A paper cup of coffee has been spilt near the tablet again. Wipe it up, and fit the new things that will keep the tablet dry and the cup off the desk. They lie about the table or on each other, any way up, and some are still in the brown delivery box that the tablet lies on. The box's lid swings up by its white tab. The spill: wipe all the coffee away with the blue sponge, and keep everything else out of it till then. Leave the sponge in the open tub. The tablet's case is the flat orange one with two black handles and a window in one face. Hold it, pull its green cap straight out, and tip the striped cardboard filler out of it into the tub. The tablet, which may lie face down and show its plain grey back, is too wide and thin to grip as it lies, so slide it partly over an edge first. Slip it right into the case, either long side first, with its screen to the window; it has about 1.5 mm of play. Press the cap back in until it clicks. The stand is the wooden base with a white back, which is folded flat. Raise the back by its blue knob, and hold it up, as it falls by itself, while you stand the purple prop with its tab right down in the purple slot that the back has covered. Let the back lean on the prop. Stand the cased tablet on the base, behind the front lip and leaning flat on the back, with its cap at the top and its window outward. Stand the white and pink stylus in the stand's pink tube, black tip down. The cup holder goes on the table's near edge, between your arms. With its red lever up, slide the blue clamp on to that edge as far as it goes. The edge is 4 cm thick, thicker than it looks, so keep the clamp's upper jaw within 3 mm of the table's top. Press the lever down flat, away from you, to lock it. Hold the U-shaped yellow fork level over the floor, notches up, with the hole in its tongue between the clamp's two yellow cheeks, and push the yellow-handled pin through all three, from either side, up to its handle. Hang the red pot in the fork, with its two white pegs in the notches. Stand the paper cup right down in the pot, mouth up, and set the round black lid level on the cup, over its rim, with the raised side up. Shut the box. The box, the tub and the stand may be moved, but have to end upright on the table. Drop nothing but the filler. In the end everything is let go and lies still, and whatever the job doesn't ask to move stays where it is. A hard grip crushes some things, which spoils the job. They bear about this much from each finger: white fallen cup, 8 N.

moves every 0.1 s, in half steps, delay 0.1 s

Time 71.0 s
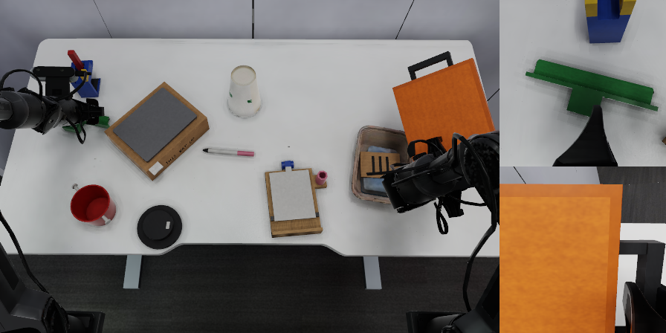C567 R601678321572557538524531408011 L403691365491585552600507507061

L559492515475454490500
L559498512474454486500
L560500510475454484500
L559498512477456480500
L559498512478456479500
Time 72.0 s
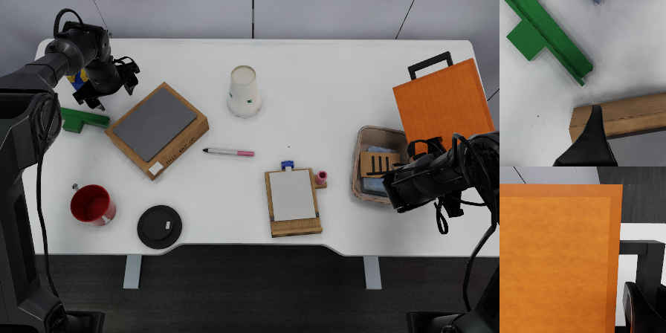C567 R601678321572557538524531408011 L422689373488598516580500560061

L538502506488482484500
L537502505489484485500
L532502506489486485500
L531502507489484485500
L527500506489486485500
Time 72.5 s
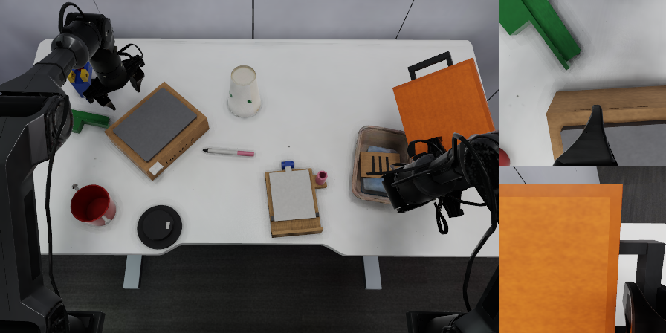C567 R601678321572557538524531408011 L427690375496600508572498570061

L517496504495492491500
L510492502499500496500
L507492502
L505492503
L505492503
L505492503
L505492503
L505492503
L505492503
L505494503
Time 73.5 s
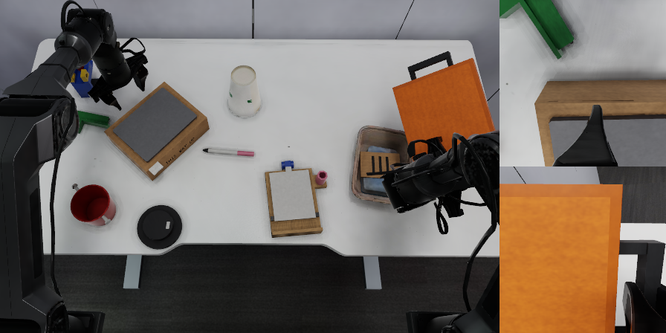C567 R601678321572557538524531408011 L429690376499600504569497573061

L504494504
L503494503
L501496501
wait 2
L500516497
L500536494499500501500
L497546494
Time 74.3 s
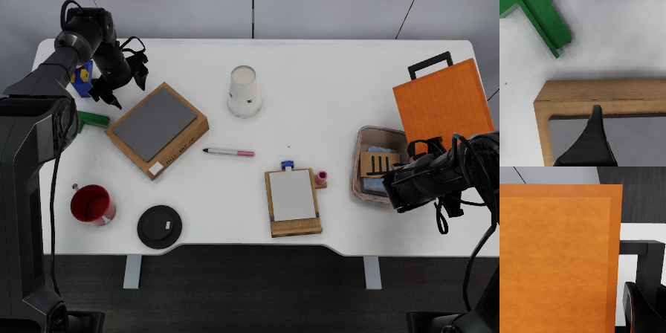C567 R601678321572557538524531408011 L429690376500600504569497572061

L495550494
L493550493
L493548493
L497528497
L501510501500500500500
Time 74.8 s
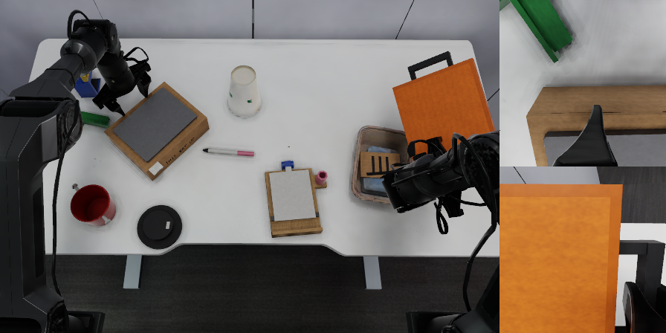C567 R601678321572557538524531408011 L429697375500600504569497572061

L501504501
L501506501
L516504494501498499500
L531502483502498496500
L537502475
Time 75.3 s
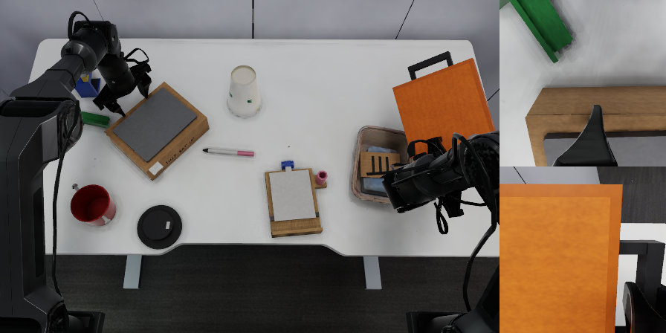C567 R601678321572557538524531408011 L429697375500600504569497573061

L543504473499498496500
L543504473
L540506470497498497500
L540506470
L540508470496498496500
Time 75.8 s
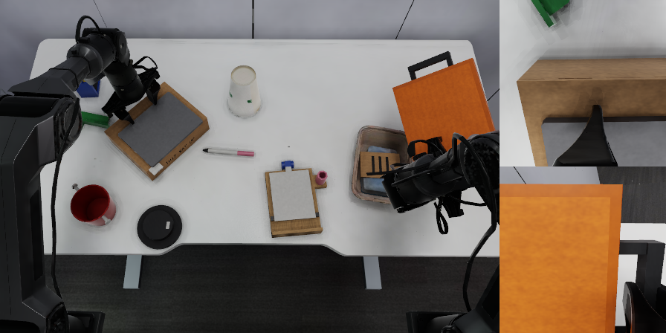C567 R601678321572557538524531408011 L436696369502600503568496573061

L539506468
L537506469
L522508477499500499500
L508512488497500500500
L499482496
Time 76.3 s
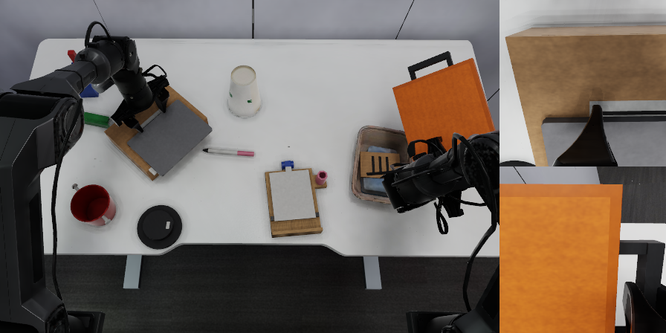C567 R601678321572557538524531408011 L441696365504600502568496573061

L496450501
L503436489500510508483
L514434477499520517483
L520448469500530527491
L526462463498534531500
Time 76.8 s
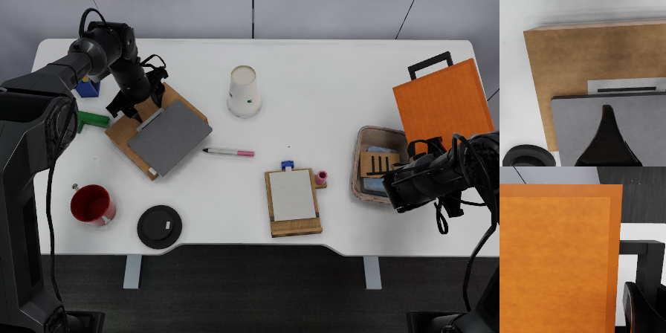C567 R601678321572557538524531408011 L443686364500600502573499569045

L523472463500536533500
L519474467501534534500
L517478468501536534500
L517482471501536534500
L517486471501536534500
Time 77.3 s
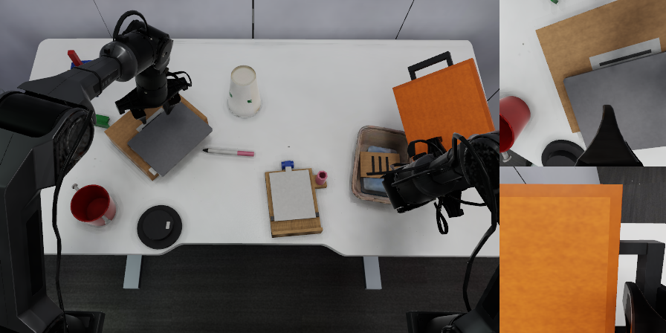C567 R601678321572557538524531408011 L449680357480598505587515548045

L517488474502534536500
L517492474502534536500
L517494474502536536500
L516502473499536535500
L514510474498536537500
